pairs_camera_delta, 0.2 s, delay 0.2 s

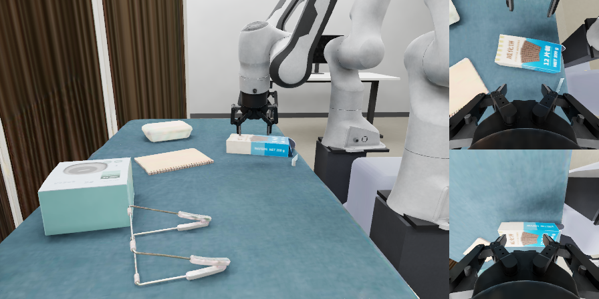R 119 -120 1198, -8 99 -8, 98 6 -19, 85. L 93 -54 1023, 5 80 60, 100 -1 -7, 81. Camera 360, 0 -95 -31

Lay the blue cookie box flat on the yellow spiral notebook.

R: position x=+0 y=+5 z=+2 rotation rx=-0.6 ry=+0.4 rz=+0.6 | L: position x=+6 y=-6 z=+20 rotation rx=+0.7 ry=+4.5 rz=+2.4
